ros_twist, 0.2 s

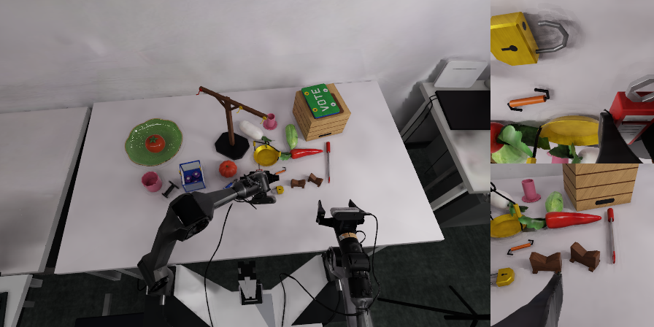R 171 -308 132, 93 -5 -36, -7 -100 -3, 99. L 338 -67 47, 52 -7 -85, 6 100 -4, 26. Camera -148 1 1034, 49 -1 -87, -7 -100 -3

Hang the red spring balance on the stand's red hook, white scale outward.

right_twist: {linear: {x: 0.000, y: 0.000, z: 0.000}, angular: {x: 0.00, y: 0.00, z: 0.00}}
right_gripper: {position: 0.099}
left_twist: {linear: {x: 0.031, y: 0.069, z: 0.057}, angular: {x: -0.40, y: 0.23, z: 0.57}}
left_gripper: {position: 0.000}
